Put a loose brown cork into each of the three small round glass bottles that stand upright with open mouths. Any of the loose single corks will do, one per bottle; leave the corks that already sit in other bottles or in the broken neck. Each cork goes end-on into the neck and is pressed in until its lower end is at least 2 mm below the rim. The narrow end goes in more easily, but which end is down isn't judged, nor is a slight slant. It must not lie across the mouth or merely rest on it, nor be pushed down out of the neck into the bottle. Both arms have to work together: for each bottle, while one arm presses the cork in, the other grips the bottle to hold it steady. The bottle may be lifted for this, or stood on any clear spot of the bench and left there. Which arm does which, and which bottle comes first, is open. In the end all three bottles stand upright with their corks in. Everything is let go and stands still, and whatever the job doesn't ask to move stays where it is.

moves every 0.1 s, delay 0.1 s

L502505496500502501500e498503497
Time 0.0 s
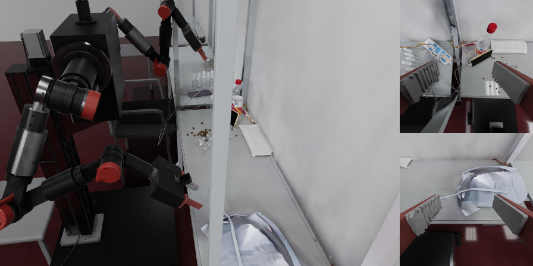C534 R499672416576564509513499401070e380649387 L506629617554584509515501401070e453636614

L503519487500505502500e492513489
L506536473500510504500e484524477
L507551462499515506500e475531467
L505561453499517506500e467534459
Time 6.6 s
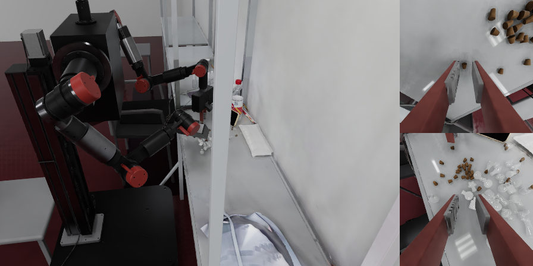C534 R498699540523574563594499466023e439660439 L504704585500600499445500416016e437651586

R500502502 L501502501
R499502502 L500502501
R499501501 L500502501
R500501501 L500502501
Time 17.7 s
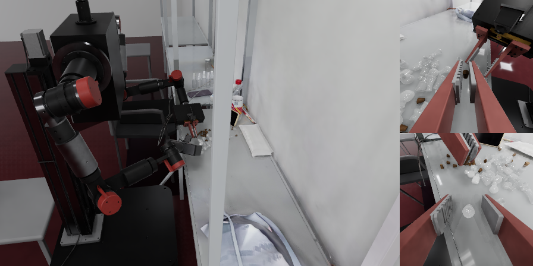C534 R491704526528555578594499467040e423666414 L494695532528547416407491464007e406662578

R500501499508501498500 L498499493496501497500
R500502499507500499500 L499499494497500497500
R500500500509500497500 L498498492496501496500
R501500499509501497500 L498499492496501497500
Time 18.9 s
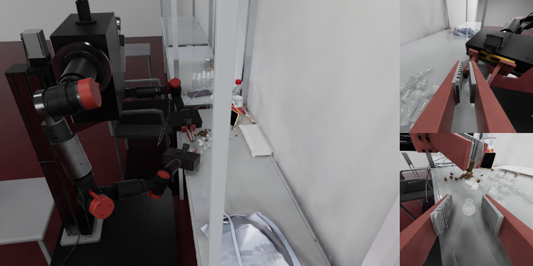C534 R491706525532527591594500466040e417666410 L492694524530531410405499468007e402662577

R500501500 L500502497499500499500
R500501500 L500502497499501499500
R500501500 L500501498499501499500
R500501500 L500501499
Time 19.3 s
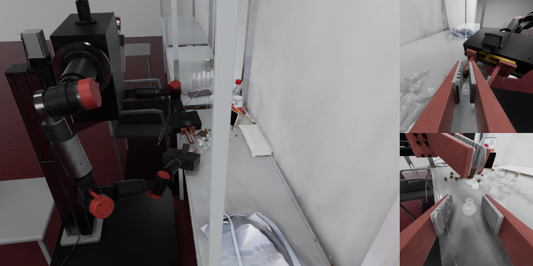C534 R491706525532527591594500467040e417666410 L492695522529529409405499469007e401662576

R500501500 L500502500
L500502500499499500500
R500501500 L500502500
L500502500
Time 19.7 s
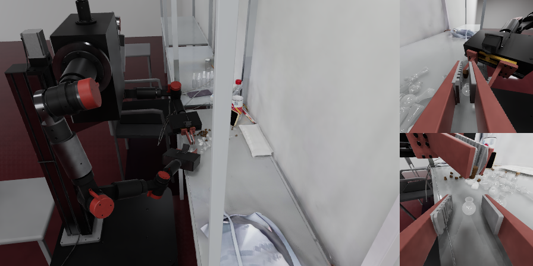C534 R491707525532527591594500467040e417666411 L492696522530528409405500469007e401662577

R500501500 L500502500499500499500
L500502500
R500501500 L500502501
L500502501
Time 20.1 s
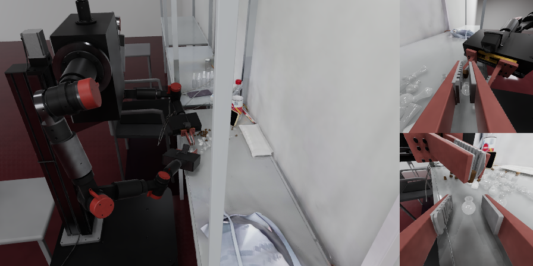C534 R491707525532527591594500467040e417666411 L492697522530527409405500469007e401662577

R500502500 L500502500
L501502500499500500500
hold
R500500500500500500470
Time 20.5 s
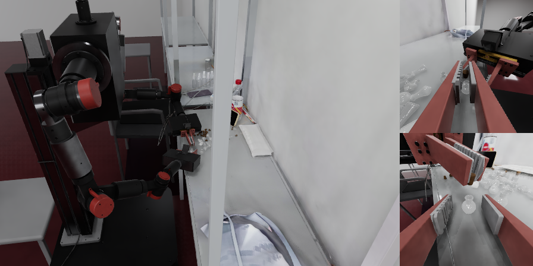C534 R491707525532527591594500467040e417666411 L492698522530526408405500469007e402662577

R500500500500500500470
R500500500500500500479
R500501500500500500491
R500500500500500500493
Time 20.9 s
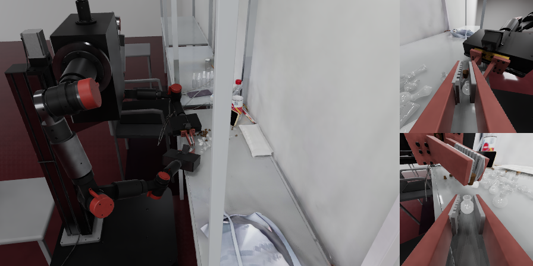C534 R491707525532527591594500467017e417666411 L492698522530526408405500469007e402662577

R500500500500500500493
R500500500500500500493
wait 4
L498502500
L498504499
L498504499499500500500
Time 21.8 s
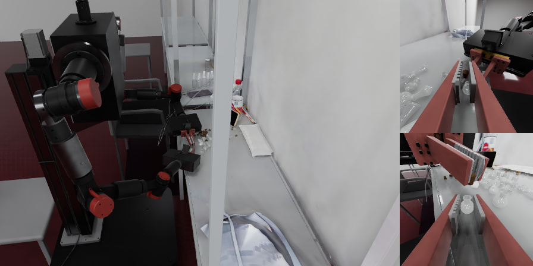C534 R491707525532527591594500467017e417666411 L492698522530526408405500469007e402662578

L498503500
L498503500
L499503500
L499502500499500500500
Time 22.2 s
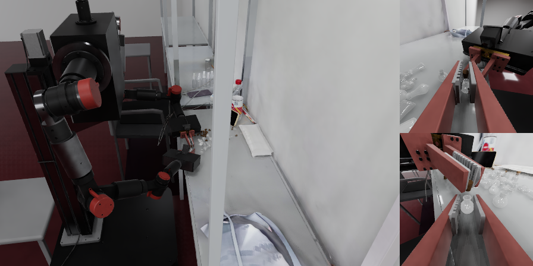C534 R491707525532527591594500467017e417666411 L491699522530525408405500469007e401662578

L499502500
hold
L500501500
L500502500
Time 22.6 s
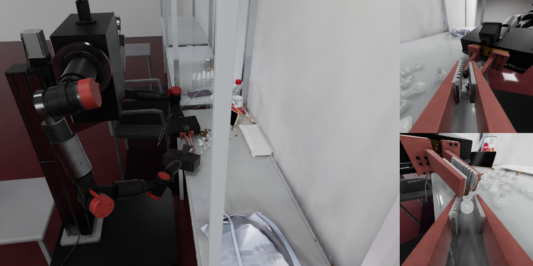C534 R491707525532527591594500467017e417666411 L490700522530524408405499469007e401662578

L500502500499500499500
L501502500
L501502500
L501502500
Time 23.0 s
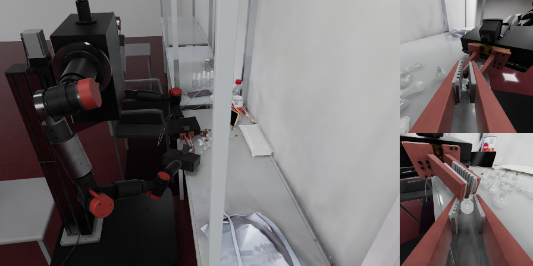C534 R491707525532527591594500467017e417666411 L491701522530523408405500469007e402662579

L501502501
L501502501
L500502500499500500500
hold
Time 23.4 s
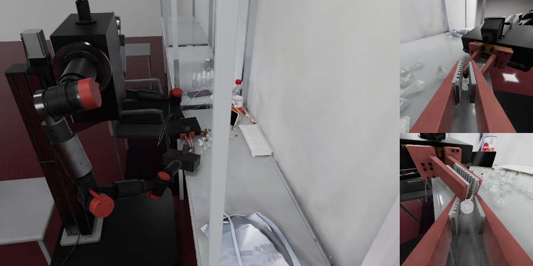C534 R491707525532527591594500466017e417666411 L491702522531522407405500469007e402662579

hold
hold
hold
L500500500500500500506
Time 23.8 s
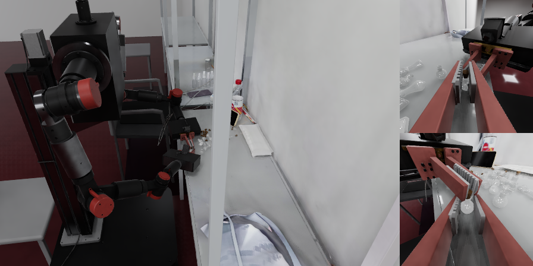C534 R491707525532527591594500466017e417666411 L491702522531522407405499468007e402662579

L500500500500500500506
hold
hold
hold
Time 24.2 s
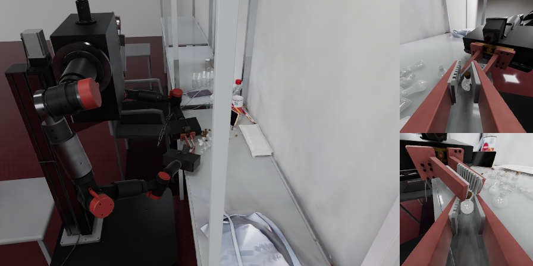C534 R491707525532527591594500466017e417666411 L492702522531522408405500468012e402662579

hold
L497495498
L494490496
L496494498
L498499499500500500487
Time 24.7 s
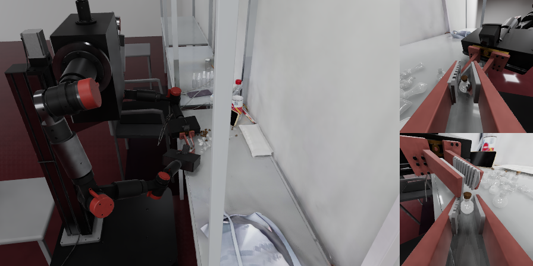C534 R491707525532527591594500467017e417666411 L490699522531522408405500468012e401662578

L500500500500500500487
L500499500
hold
hold
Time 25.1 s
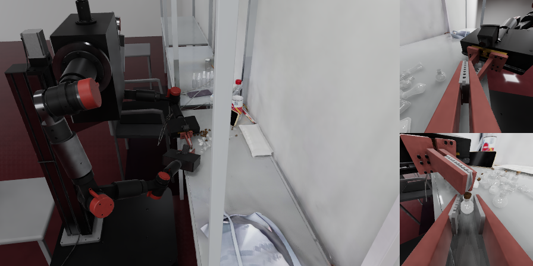C534 R491707525532527591594500467017e417666411 L490700522531522408405500468000e400662578

hold
L501502501
L502505502
L501503501
L501502501
L502503502
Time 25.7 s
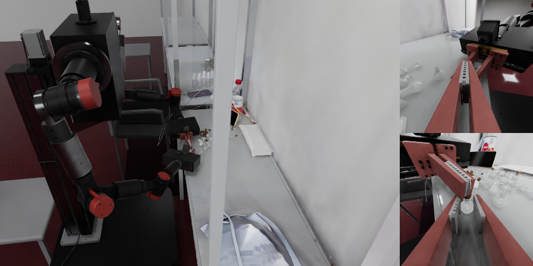C534 R491707525532527591594500467017e417666411 L490701521530522407405500469000e401662578

L502503502
hold
hold
L500494501
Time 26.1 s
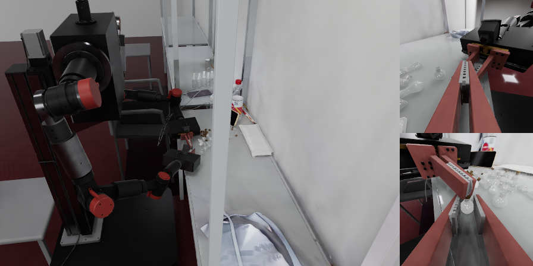C534 R491707525532527591594500466017e417666411 L490701522530522407405499469000e402662579

L500488502
L499487501
L499494500
hold
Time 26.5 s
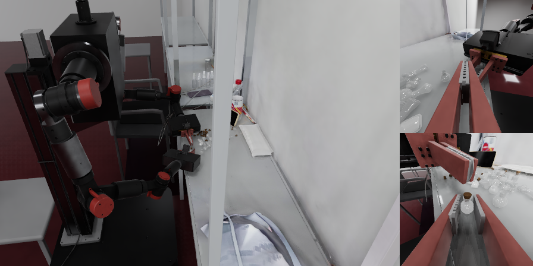C534 R491707525532527591594500466017e417666411 L491698523531522408405500468000e401662578

hold
hold
hold
R500500500500500500518 L500496501500500500515
R500500500500500500518 L500492501500500500515
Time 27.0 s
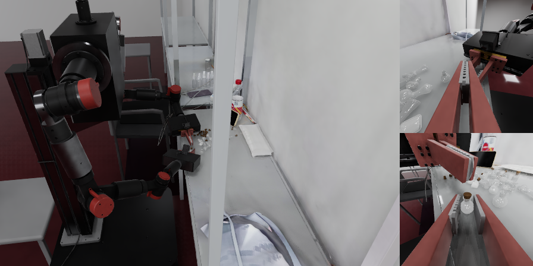C534 R491707525532527591594500466020e417666411 L491697523531522408405500468002e401662578

R500500500500500500510 L500494504500500500510
L500496507
R500496500 L501499511506502496500
R500491500 L501501513513504491500
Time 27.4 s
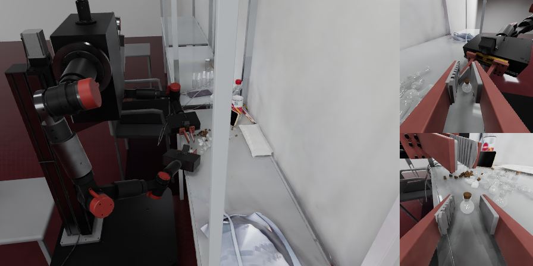C534 R491707525532527591594500466034e417666411 L491695525531524408405502468014e400663579

R500491500 L500502512515504490500
R501493499 L500502510515505491500
R501493500 L500503509515506491500
R500493500 L500503509515506491500
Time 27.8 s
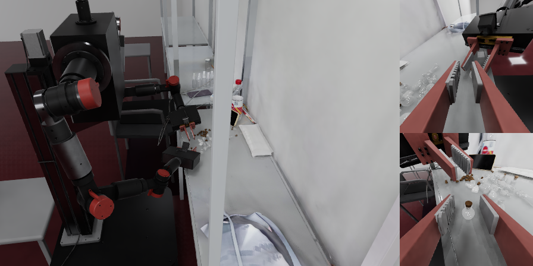C534 R491704525532527591594501466034e417666409 L491696530529539413405521478014e400663582

R500493500 L500503509516507491500
R501493500 L500502510515508491500
R501493499 L500502510515508492500
R501493498 L500503510515508492500
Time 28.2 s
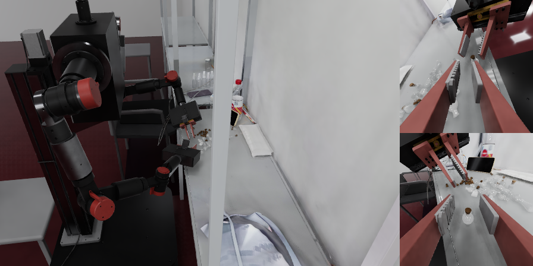C534 R491700525532527591594501466034e418666407 L491697534526555420407537495014e402664585

R503494498 L501503509515509493500
R504495497 L501502509515510493500
R504496496 L501501509514511493500
R505497496 L500502510514511494500
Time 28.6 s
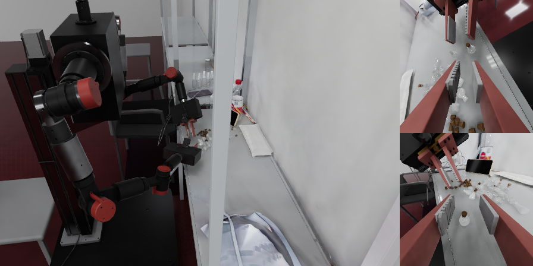C534 R492698524532527591594501466034e419666406 L491698537522569431413546518014e406664589

R506498496 L501502510514511494500
R505499495 L501502510514511494500
R505499495 L500502510514512495500
R506500496 L500502510514512496500
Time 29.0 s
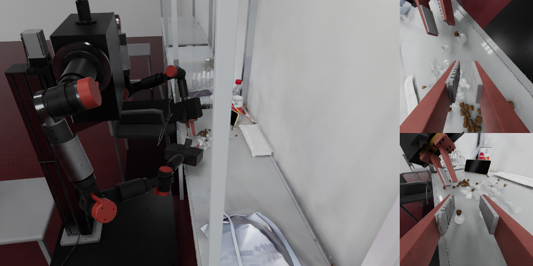C534 R494698522532527591594500467034e421666404 L491699542518580443423547542014e412664594

R506500496 L501502510513512496500
R506500495 L501502510513513496500
R506500495 L501502510513513497500
R505501496 L501501511513513498500
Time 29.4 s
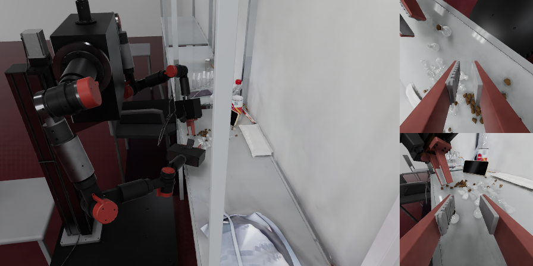C534 R496697520532526591594500467034e422666404 L491700546513589457436541565015e420661598

R505502496 L501501511513514498500
R506502496 L501501510512514499500
R506503498 L501502510512514500500
R505504499 L501501509512514500500
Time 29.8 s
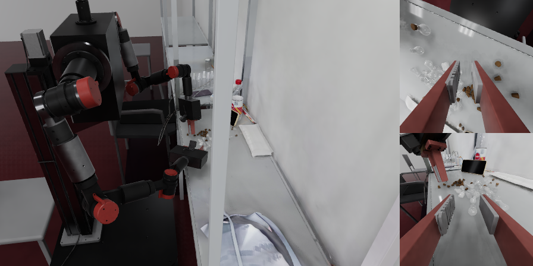C534 R499698518532527591594500467034e423666403 L491701551507597475455525586015e429658601

R503502499 L501500505507508500500
R502502500 L501501505506507500500
R502504501 L500502507508510501500
R502504501 L501501506507509501500
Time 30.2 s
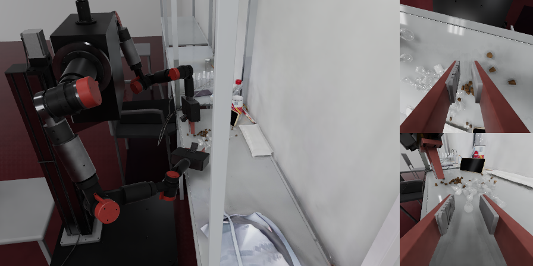C534 R500700518532527591594500467034e424666404 L491702553504599485467516593015e434655601

R502503501 L501502505506508501500
R502503502 L501502504506508501500
R501503502 L500502504506508501500
R501502501 L500502504505507501500
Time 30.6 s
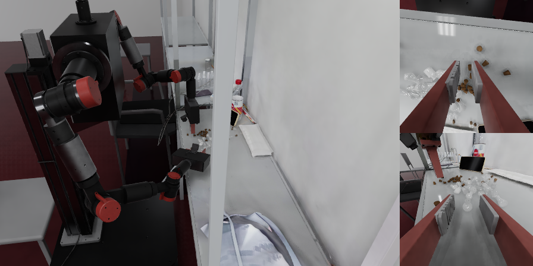C534 R501702518532527591594500467034e424666406 L491703556502600496480504598015e438652601

R501502501 L500502503503504501500
R500502501 L501502502
R500502501 L500502502
R501502501 L500502502501501500500
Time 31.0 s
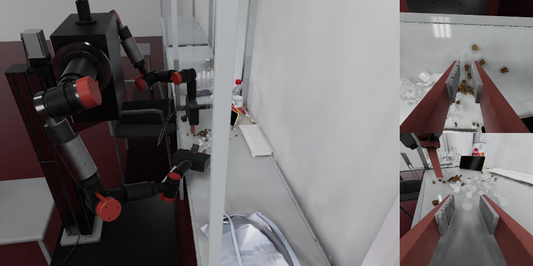C534 R501702519532527591594500467034e424666407 L491704557500600499484501599015e440651601

R500502501 L500502501
R500501501 L500502501501501500500e497502495
R500501501 L500502501e497503494
R501501501 L499502500
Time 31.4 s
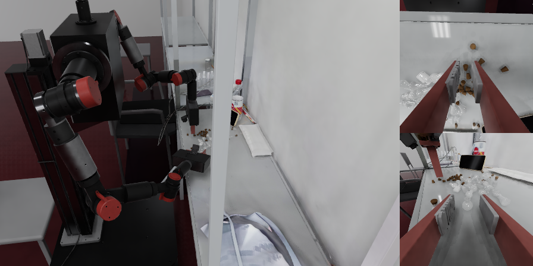C534 R501703519532527591594500467034e424666407 L491705558501600500486500599015e439651600

R501501501 L500502500
R500501501 L500502500
R500501501 L500502500
R500502501 L500503500
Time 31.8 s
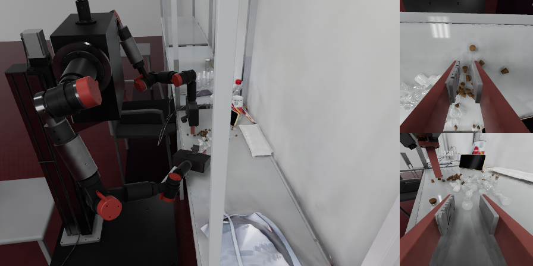C534 R501704520532527591594500467034e424666408 L491706558500600500485500599015e439652600

R500502501 L500503501
R500501501 L500502500
R501501501 L500502500
hold
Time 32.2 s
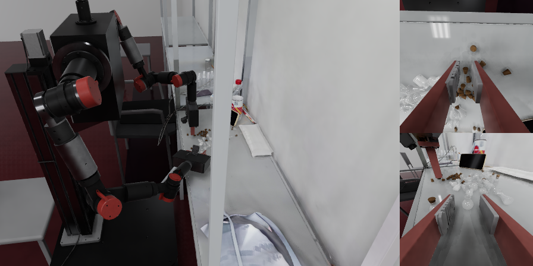C534 R501705520532527591594500467034e424666409 L491706558500600500486500599015e439652600

hold
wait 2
R501502502 L500502500
R502504505 L501505501
R502504505 L501506501
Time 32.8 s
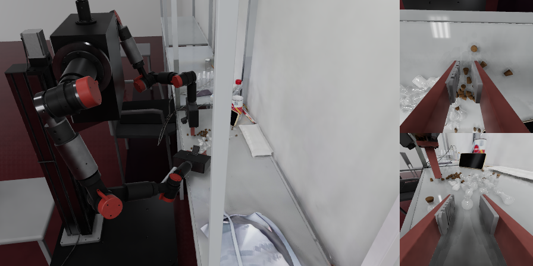C534 R502705521532527591594500467034e425666410 L491707557500600500486500599015e438652600

R502503505 L501505500
R502504506 L500505500500499500500
R502504506 L500506500
R501502503 L500503500
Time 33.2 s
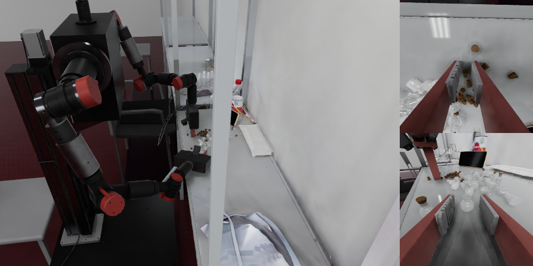C534 R503707523532527591594500467034e426666413 L491710558500600500485500599015e438652600

hold
R500500500500500500475 L500500500500500500491
R500500500500500500475 L500500500500500500491
R500500500500500500485
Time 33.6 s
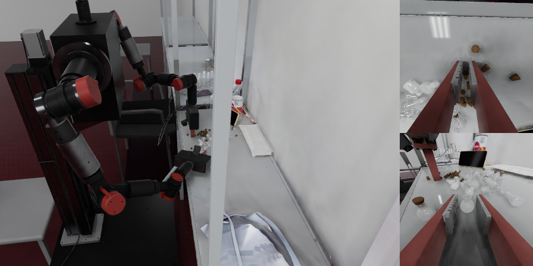C534 R503707523532527591594500467020e426666414 L491710558500600500485500599008e438652600

R500500500500500500493
R500500500500500500493
R500500500500500500493
L501497499
L501495499
L500495498
L501495498
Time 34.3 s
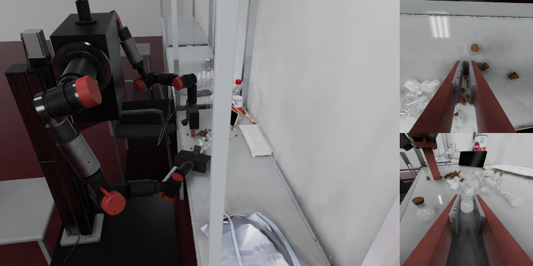C534 R503707523532527591594500467017e426666414 L491709558500600500485500599007e438652600

L501495498
L500496499e499501494
L500497500e498501495
L500497499
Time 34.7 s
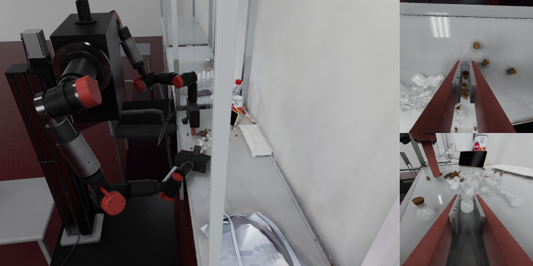C534 R503707523532527591594500466017e426666414 L492707557500600500485500599007e439652598

L500496499
L500496500
L500497500
L500498500
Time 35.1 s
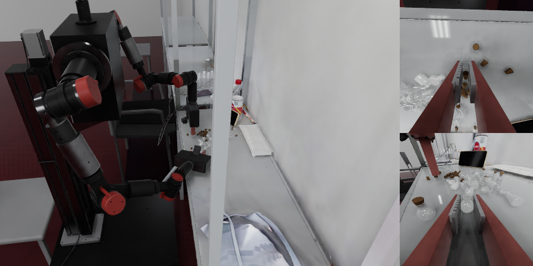C534 R503707523532527591594500466017e426666414 L492706557500600500485500599007e439652598

L500498500
L500497500
L500497500
L500498500
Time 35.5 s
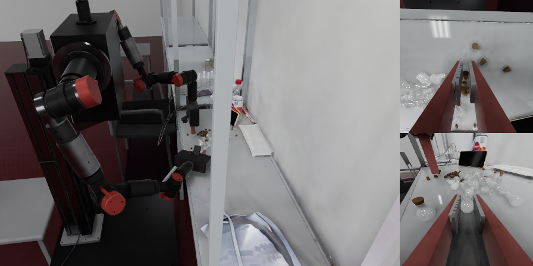C534 R503707523532527591594500466017e426666414 L492705557500600500485500599007e439652598

L500498500
L500498500
L500498500
L500497500
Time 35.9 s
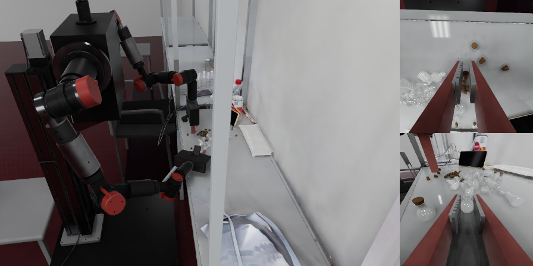C534 R503707523532527591594500466017e426666414 L492704557501600500485500599007e439652598

L500497500
hold
hold
hold
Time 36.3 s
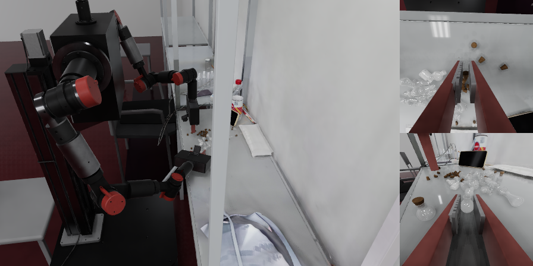C534 R503707523532527591594500466017e426666414 L492703557501600500485500599007e438652598

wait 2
L502499495495493499500
L503497490490486498500
L503496489489485498500
L502497489489486498500
L502497489489486499500
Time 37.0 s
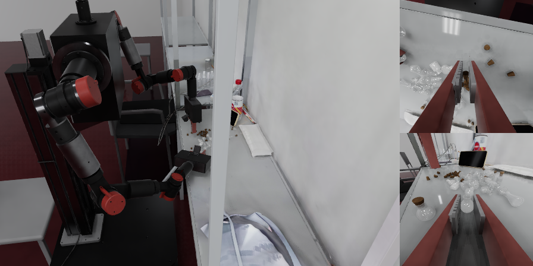C534 R503707523532527591594500466017e426666414 L493701553505599485464516592007e434655597

L503497489488485500500
L503497489488485500500
L502498489488486500500
L502498489488486501500
